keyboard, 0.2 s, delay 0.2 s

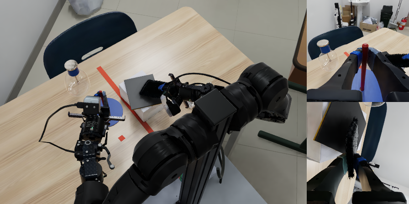R 27 1028 675, -77 46 43, -40 -89 23, 3. L -157 876 560, 9 6 99, 100 -1 -9, 6. Camera 1150, 0 86 52, 100 0 0

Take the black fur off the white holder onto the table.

R> d11 r1 w5 e1 x3 L> d4 w4 x6
